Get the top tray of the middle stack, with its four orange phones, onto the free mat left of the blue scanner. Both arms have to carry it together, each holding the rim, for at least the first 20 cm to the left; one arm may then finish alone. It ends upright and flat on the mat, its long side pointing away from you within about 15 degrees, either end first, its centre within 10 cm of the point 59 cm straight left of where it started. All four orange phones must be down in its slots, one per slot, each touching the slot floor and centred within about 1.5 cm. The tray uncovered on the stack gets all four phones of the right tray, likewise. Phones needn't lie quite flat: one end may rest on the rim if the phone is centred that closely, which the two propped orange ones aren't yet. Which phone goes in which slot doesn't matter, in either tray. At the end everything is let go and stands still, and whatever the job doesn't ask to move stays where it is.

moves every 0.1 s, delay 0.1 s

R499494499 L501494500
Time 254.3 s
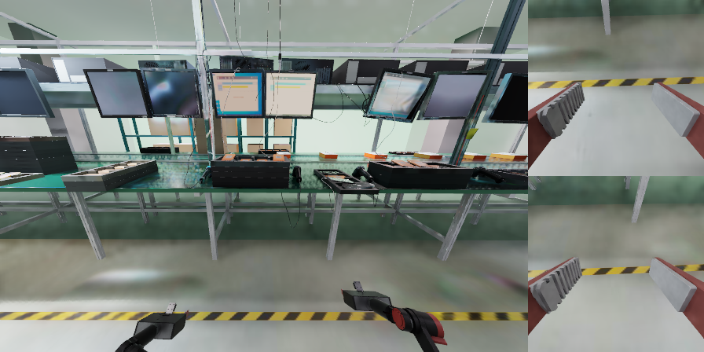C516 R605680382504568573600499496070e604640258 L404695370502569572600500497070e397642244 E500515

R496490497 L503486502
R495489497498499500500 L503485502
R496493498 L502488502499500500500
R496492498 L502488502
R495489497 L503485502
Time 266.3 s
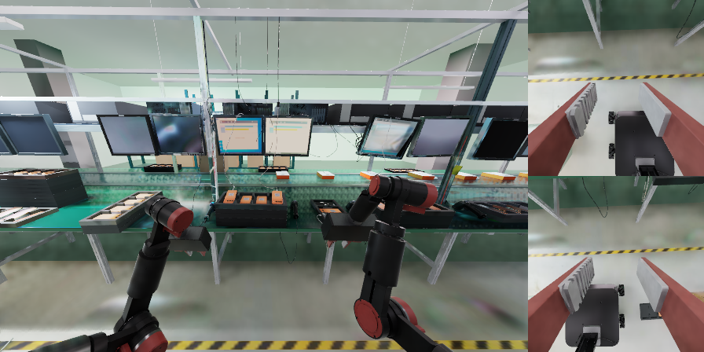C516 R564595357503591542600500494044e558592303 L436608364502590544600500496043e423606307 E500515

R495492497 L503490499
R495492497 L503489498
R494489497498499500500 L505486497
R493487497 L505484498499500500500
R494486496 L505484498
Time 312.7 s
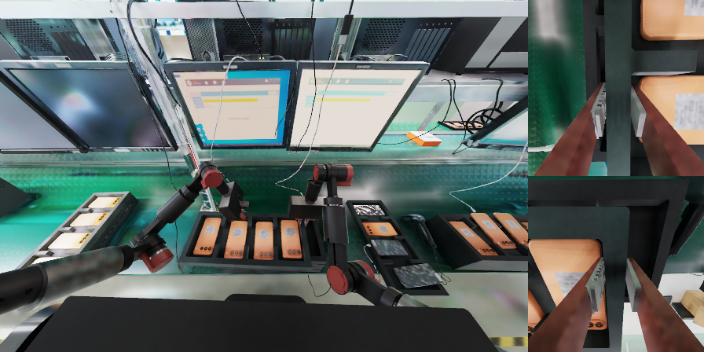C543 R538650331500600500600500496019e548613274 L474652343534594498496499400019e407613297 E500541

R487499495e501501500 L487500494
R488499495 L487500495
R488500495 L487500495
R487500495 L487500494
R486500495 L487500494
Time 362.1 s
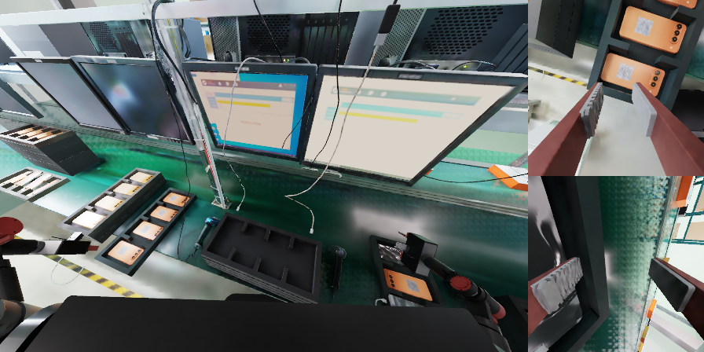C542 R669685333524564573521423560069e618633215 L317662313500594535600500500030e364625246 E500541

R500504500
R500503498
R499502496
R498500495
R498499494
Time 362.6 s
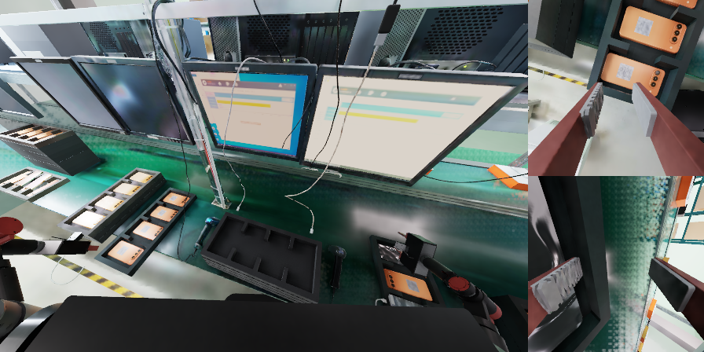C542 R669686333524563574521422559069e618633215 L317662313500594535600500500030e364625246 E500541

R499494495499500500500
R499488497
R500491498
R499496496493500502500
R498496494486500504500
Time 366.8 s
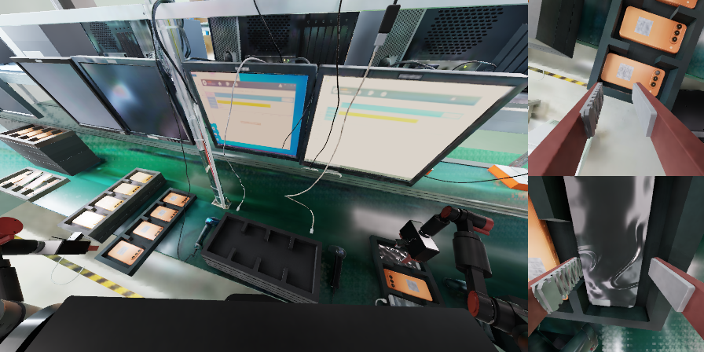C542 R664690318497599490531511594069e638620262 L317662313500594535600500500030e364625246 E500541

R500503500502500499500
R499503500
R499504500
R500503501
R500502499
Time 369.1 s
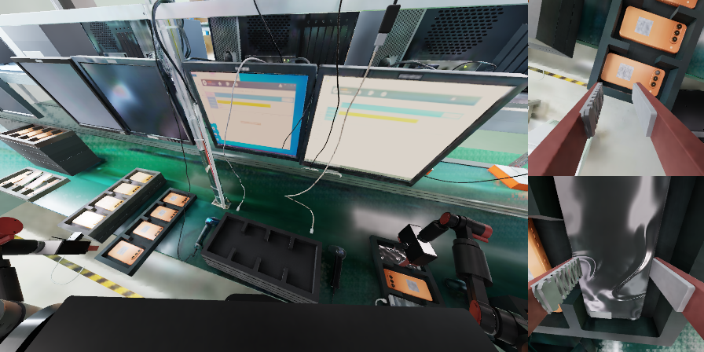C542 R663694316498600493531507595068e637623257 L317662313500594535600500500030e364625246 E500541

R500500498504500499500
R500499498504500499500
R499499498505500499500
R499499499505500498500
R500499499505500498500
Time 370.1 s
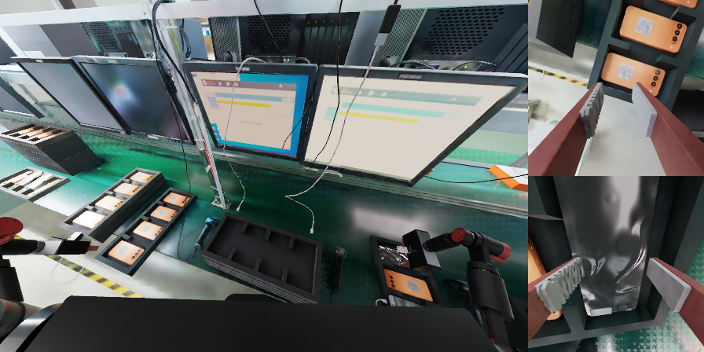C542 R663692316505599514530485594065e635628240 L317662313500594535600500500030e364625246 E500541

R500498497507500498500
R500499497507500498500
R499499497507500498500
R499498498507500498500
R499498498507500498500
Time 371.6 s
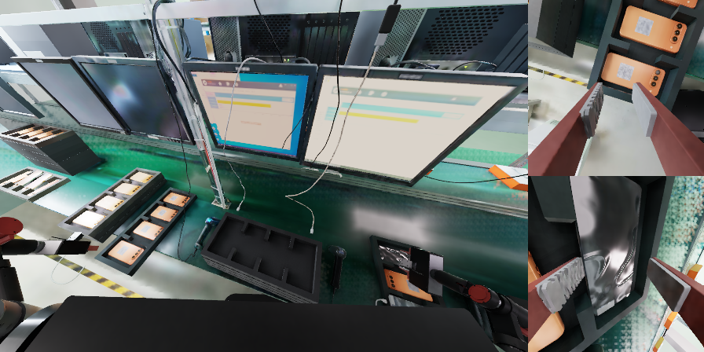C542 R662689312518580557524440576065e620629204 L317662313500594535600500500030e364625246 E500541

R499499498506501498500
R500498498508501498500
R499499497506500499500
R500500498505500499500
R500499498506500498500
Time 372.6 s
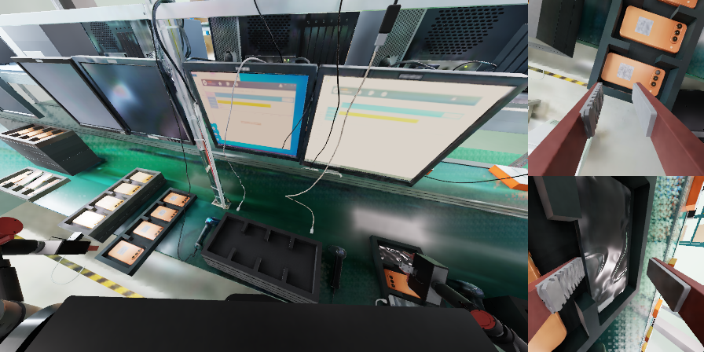C542 R662687311522568570521427565065e614626195 L317662313500594535600500500030e364625246 E500541

R500494501497500500500
R500488502495500501500
R501486502494500501500
R501488502495500501500
R502494503490500503493
R502498504484500505493
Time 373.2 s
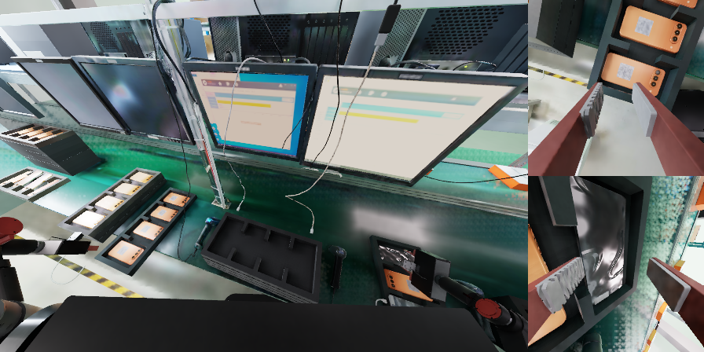C542 R661683311519576562524435573063e618627200 L317662313500594535600500500030e364625246 E500541

R503496506483500504492
R503496507484500504494
R502497505491500503500
R502497504491500502495
R501498503487500503495
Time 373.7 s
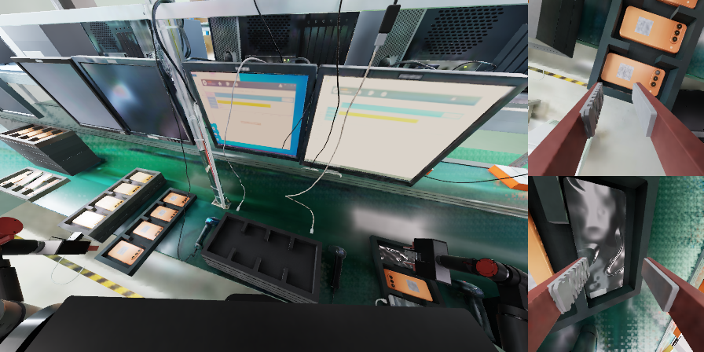C542 R662682313512591539528459587053e630628218 L317662313500594535600500500030e364625246 E500541

R502496505490500503500
R503497505491500503494
R501498504490500503495
R501497504491501502500
R501497503493501502500
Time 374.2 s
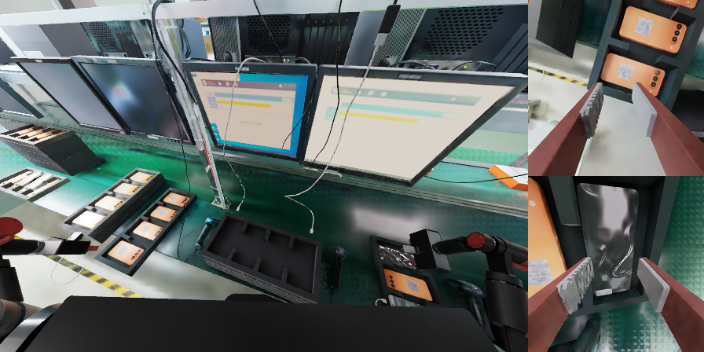C542 R662682314506598520530479593045e637627234 L317662313500594535600500500030e364625246 E500541

R501498503492500502495
R501499503491500503495
R502497504491500503500
R501497503492500502500
R501497504492500502495
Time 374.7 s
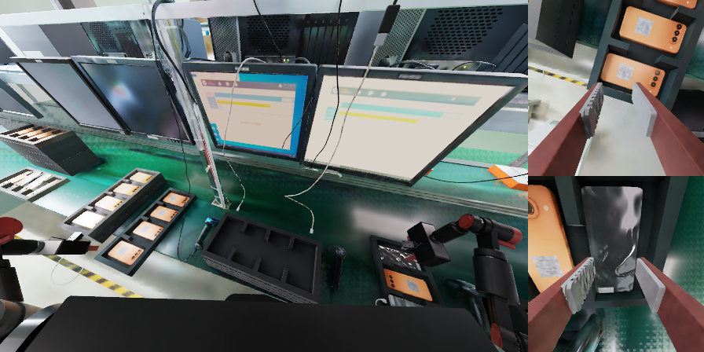C542 R663681316501600504532496595041e639623248 L317662313500594535600500500030e364625246 E500541

R501498503491500503495
R501498504491500503500
R501498503494500502500
R501498502497500501500
R500499501497500501500
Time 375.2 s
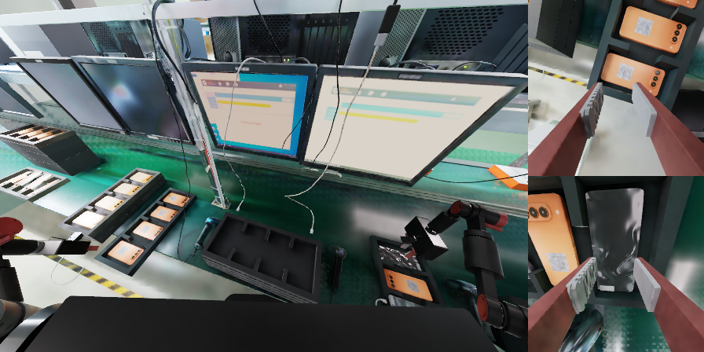C542 R663681317497599490531511594037e640619260 L317662313500594535600500500030e364625246 E500541

hold
hold
hold
hold
R500502500500500500533
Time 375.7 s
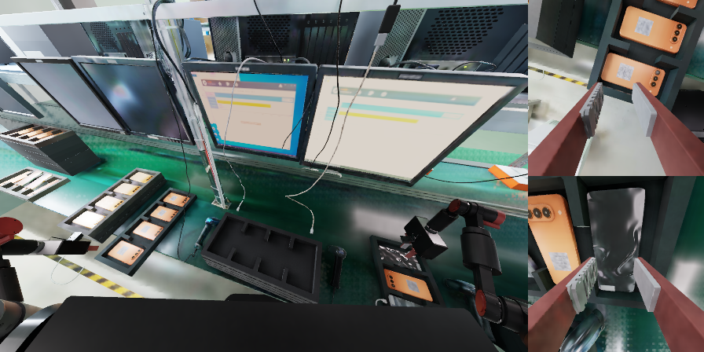C542 R663681317496599488531513594037e641618262 L317662313500594535600500500030e364625246 E500541

R501505500500500500533
R500506500500500500523
R500505500500500500511
R500505500
R500504500
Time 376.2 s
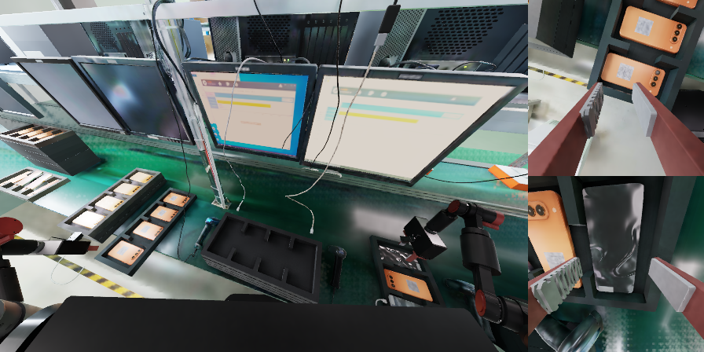C542 R664682317496599488531512594069e640618262 L317662313500594535600500500030e364625246 E500541

R500503500
R500504500
R500504500
R500503500
R500503500
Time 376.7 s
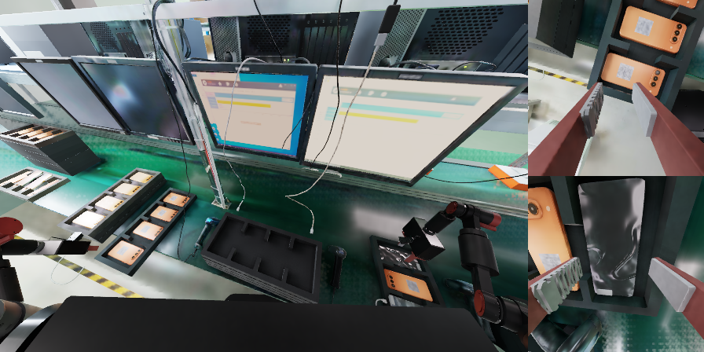C542 R664684317496599488531512594069e640618262 L317662313500594535600500500030e364625246 E500541

R500504500
R500504500
R500503500
R500503500
R500502500
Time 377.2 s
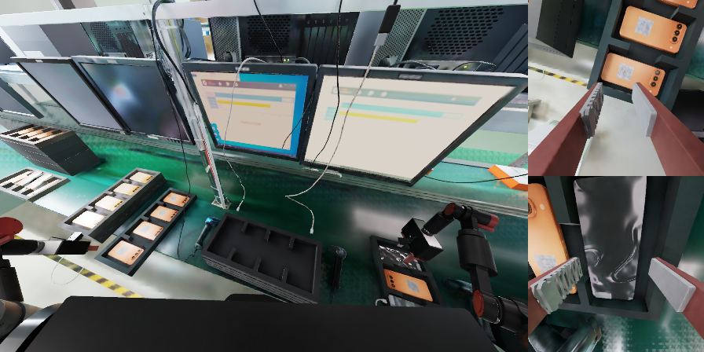C542 R664686317496599488531512594069e640619262 L317662313500594535600500500030e364625246 E500541

R500501500
R499502500
hold
hold
hold
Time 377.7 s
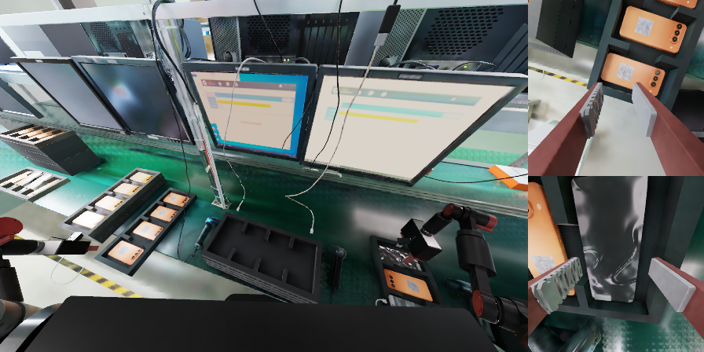C542 R664687317496599488531513594069e639619262 L317662313500594535600500500030e364625246 E500541

hold
R500503500
R501506499501500499500
R500506499
R500505499501500500500
R500505499
R500505499501500500500
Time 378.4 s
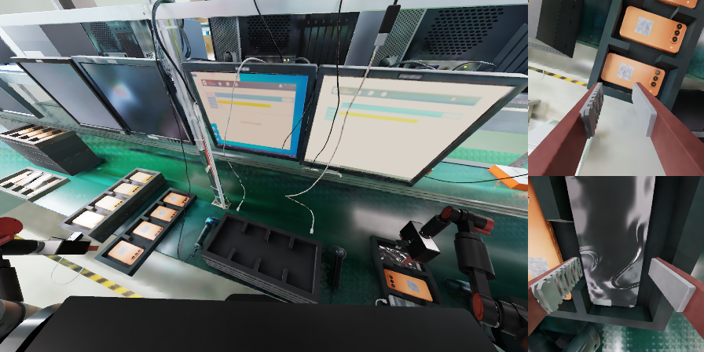C542 R664690317497599489531511594069e639620260 L317662313500594535600500500030e364625246 E500541

R500504499
R500504499501499499500
R500504499
R499503499
R499503500501500500500
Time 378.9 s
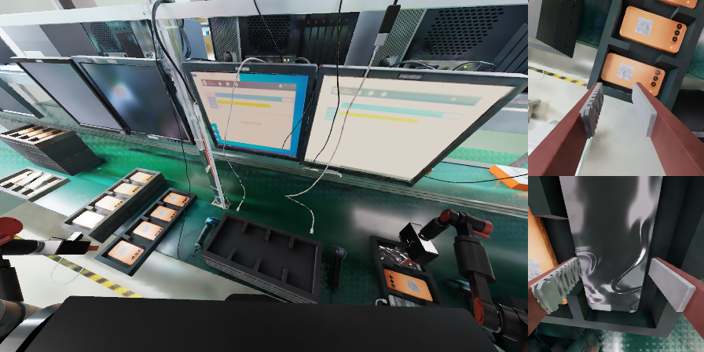C542 R664692316498600490531510595069e639621258 L317662313500594535600500500030e364625246 E500541

R500503500
R500502499
R499502498
R499502498
R499502498
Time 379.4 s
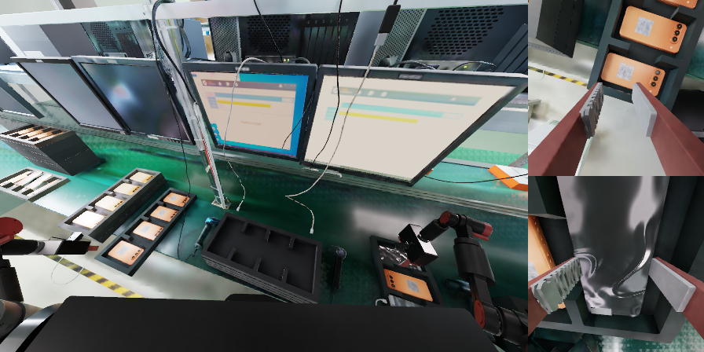C542 R664694316498600491530509595069e638622257 L317662313500594535600500500030e364625246 E500541

R499501497
R499500497
hold
hold
hold
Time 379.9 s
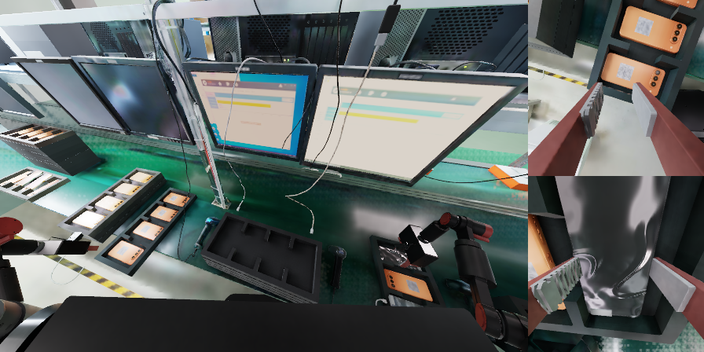C542 R664694315499600492530508595069e638622256 L317662313500594535600500500030e364625246 E500541

hold
R500502499
R500504499
R500504499
R499504499
R499502499
R500502499
R500501498502500500495
R499500499504500499495
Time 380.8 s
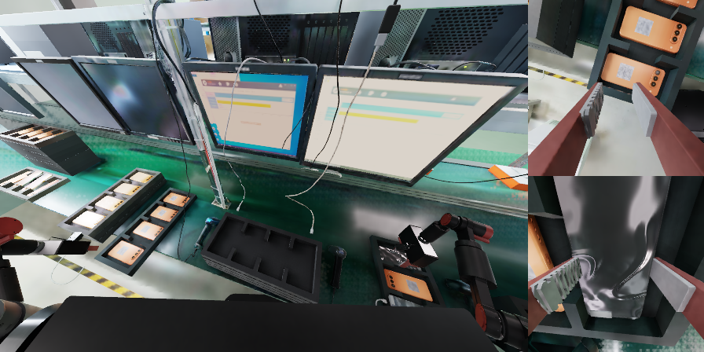C542 R663694315498600493530507595069e638623255 L317662313500594535600500500030e364625246 E500541

R499501498504500499500
R500501498504500499506
R500500498504500498500
R500500500500500500500 B500500500
R500500500500500500500
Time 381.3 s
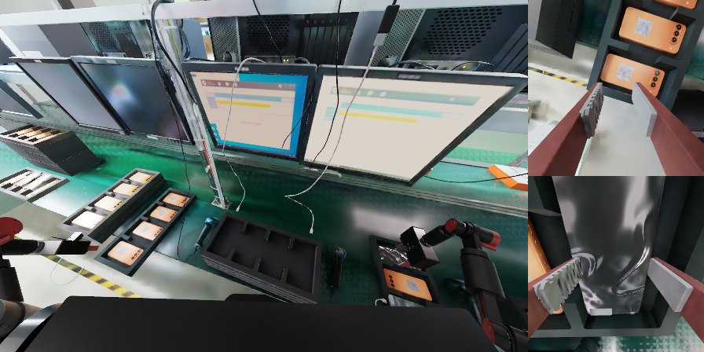C542 R664693315501600501531499595067e638624249 L317662313500594535600500500030e364625246 E500541

R496509498
R500504502
R501500502
R500499500
hold
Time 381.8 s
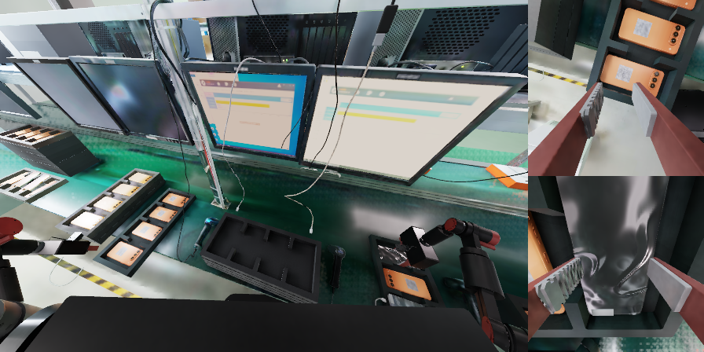C542 R663694316500600500530500595066e638624250 L317662313500594535600500500030e364625246 E500541

R501504503
R501504503
R501503502
R501502501
R501496501e503499499
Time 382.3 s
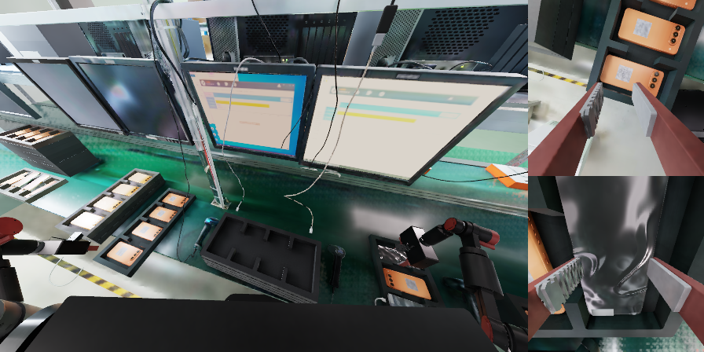C542 R663694316500600500530500595065e638624250 L317662313500594535600500500030e364625246 E500541

R501484499e509495496
R500481497e510495495
R500491499e505497498
hold
hold
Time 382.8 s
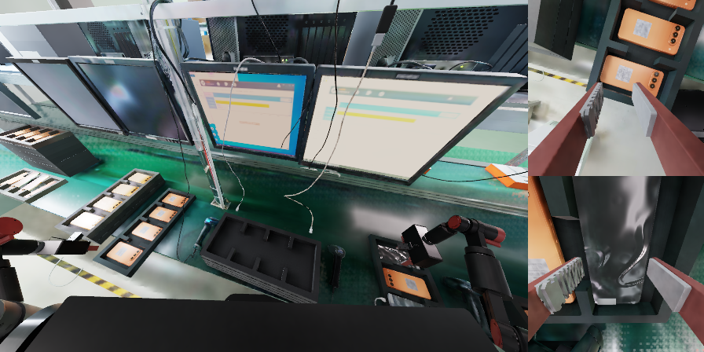C542 R663689316500600500530500595065e640623249 L317662313500594535600500501030e364625246 E500541

hold
hold
hold
R501494500499500500490
R501488501498500501490
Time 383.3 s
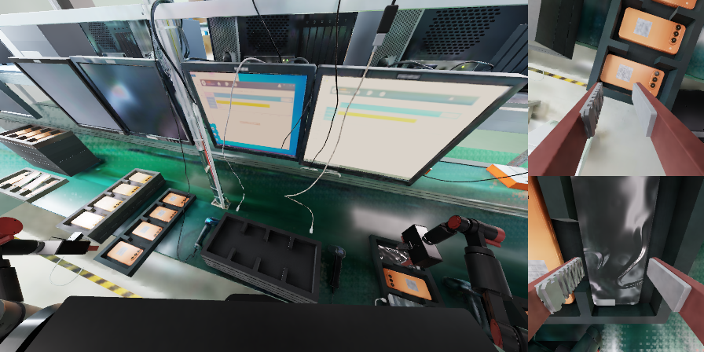C542 R663689315500600500530500595063e641623249 L317662313500594535600500500030e364625246 E500541

R500486502498500501500
R500486502498500500500
R500492501
R501494502496500501486
R501493503493500502486
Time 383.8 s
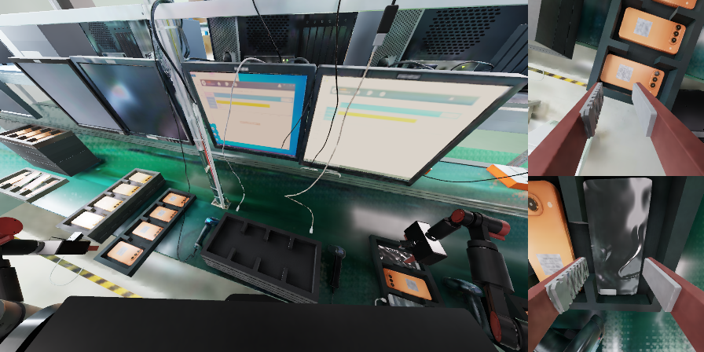C542 R663684315499600495530505595052e642621253 L317662313500594535600500500030e364625246 E500541

R501493504494500502487
R500495503496500501492
R500497502
hold
hold
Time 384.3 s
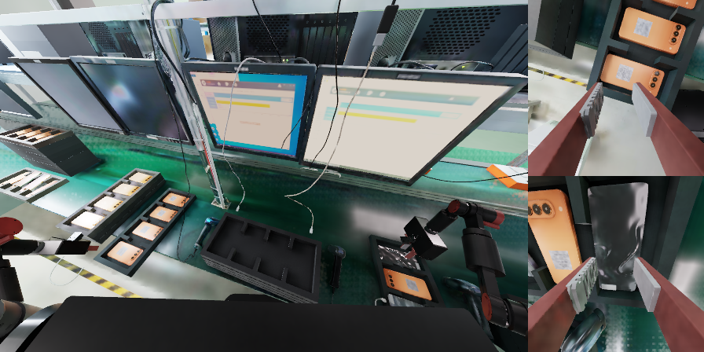C542 R663681316497599488531513594037e642618260 L317662313500594535600500500030e364625246 E500541

hold
R500503500500500500533
R500506500500500500533
R500506500500500500523
R500505500500500500511
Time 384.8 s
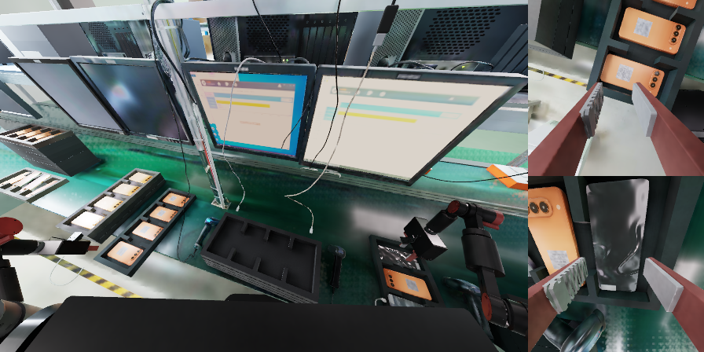C542 R663682316497599488531513594063e642618260 L317662313500594535600500500030e364625246 E500541

R500505500
R500504500
R500504500
R500504500
R500503500
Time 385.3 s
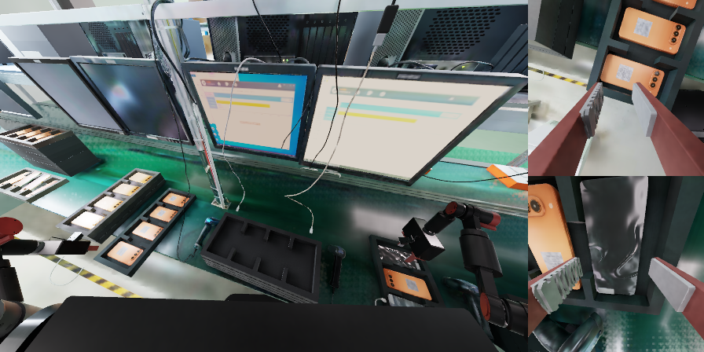C542 R664684317497599488531512594069e642618260 L317662313500594535600500500030e364625246 E500541

R500503500
R500504500
R500504500
R500503500
R500503500
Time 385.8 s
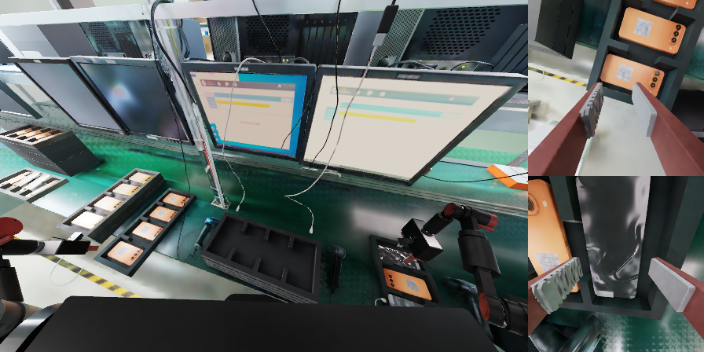C542 R664686317497599488531512594069e641618260 L317662313500594535600500500030e364625246 E500541

R500504500
R500503500
hold
R500501500
hold
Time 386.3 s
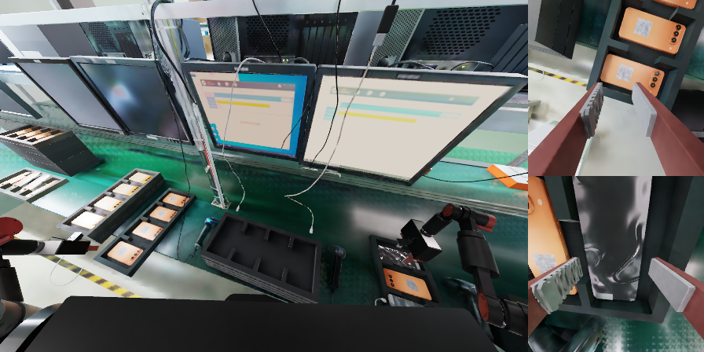C542 R664687317497599488531512594069e641619260 L317662313500594535600500500030e364625246 E500541

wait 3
R500503500
R500506500501500500500
R500506500
R499506500501500500500
R499505500
R500504499501500500500
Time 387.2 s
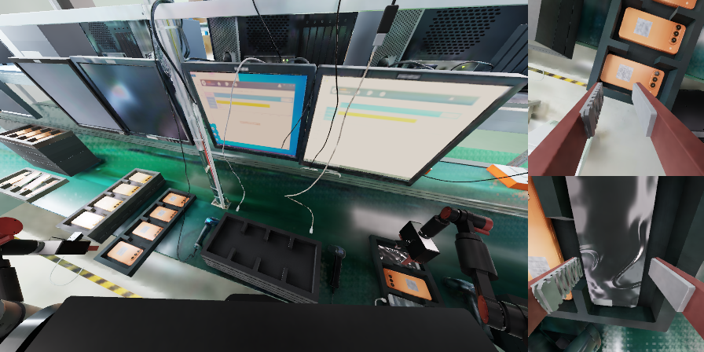C542 R664690317497599489530511595069e641619259 L317662313500594535600500500030e364625246 E500541

R500504500
R499504500501500500500
R499503500
R500503500501500499500
R500504500
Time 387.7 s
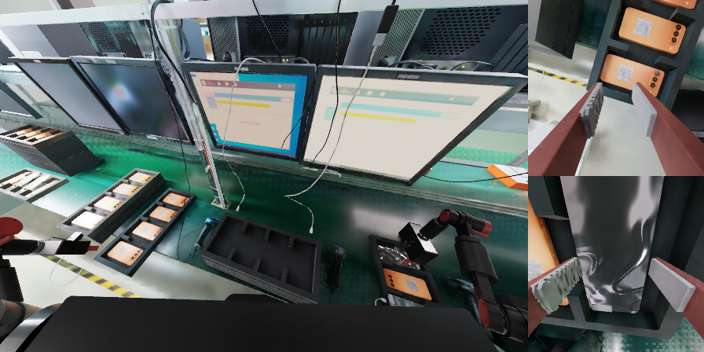C542 R663692316498600491530510595069e640620258 L317662313500594535600500500030e364625246 E500541

R499503498
R499502498
R499502498
R499502498
R499501498
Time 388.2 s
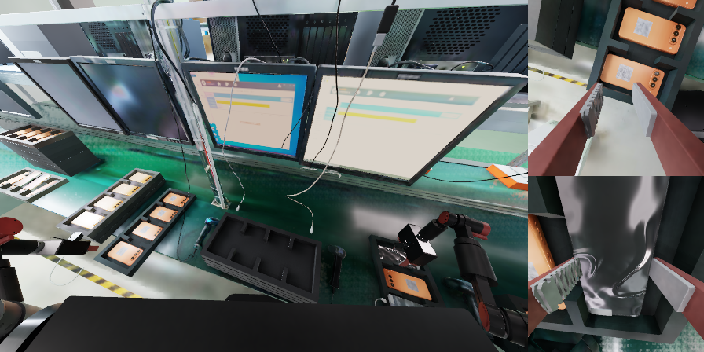C542 R663694316499600492530508595069e640621256 L317662313500594535600500500030e364625246 E500541

R499501497
R500500498
hold
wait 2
R499502499
R499504499
